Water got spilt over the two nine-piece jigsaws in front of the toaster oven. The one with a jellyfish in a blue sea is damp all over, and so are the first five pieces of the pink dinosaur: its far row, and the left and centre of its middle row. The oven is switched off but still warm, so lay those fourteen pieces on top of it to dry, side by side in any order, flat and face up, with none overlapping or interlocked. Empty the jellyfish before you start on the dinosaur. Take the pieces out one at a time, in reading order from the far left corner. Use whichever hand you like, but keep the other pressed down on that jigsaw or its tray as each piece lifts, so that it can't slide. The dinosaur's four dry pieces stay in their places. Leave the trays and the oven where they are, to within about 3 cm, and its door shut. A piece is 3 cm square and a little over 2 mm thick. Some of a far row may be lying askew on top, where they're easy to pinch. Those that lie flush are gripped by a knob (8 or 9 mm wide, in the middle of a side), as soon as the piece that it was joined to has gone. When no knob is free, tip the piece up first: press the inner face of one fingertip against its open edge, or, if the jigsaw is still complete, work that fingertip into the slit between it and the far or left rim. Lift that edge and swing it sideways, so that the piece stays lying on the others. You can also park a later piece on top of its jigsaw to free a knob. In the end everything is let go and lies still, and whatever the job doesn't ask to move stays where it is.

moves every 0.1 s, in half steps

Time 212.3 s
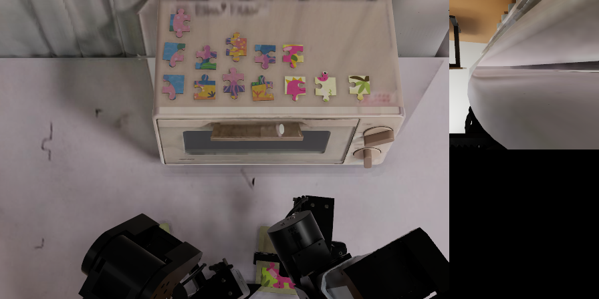C566 R538771331507587548401501513020 L518771317582537543454500589000

L494512498496498504500
R500500500500500500481 L494512498496498504500
R500500500500500500481 L494512498496498504500
R500500500500500500493 L494512498496498504500
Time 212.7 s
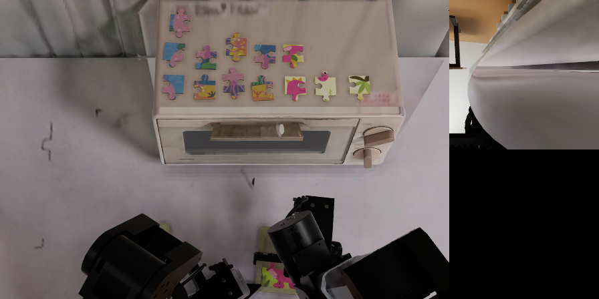C566 R538771331507587548401501513006 L518771317582537543454500589000

R500500500500500500495 L494512498496498504500
R500500500500500500495 L494512498496498504500
R500500500500500500495 L494512498496498504500
R500500502 L494512496496498504500
R498498502 L494512496496498504500
R498488502 L494512498496498504500
R498478502 L494512498496498504500
R498482504 L494512498494498504500
